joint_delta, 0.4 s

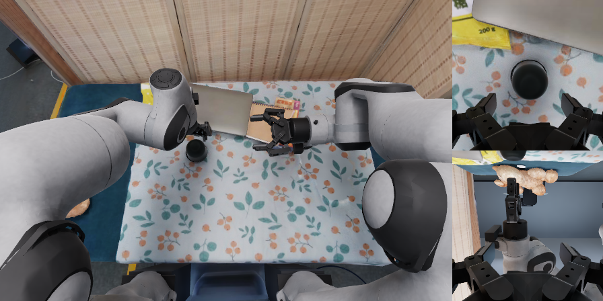R joints -7 19 -5 -133 78 82 -17, 458 -84 238, -4 100 0, -100 -4 0, 85. L joints 0 7 -15 -137 1 144 -64, 486 118 131, 0 -2 -100, 5 -100 2, 85. Camera 144 -13 896, 36 1 -93, 0 -100 -2

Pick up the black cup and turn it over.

R500500500500500500500501 L493511501511519493480501
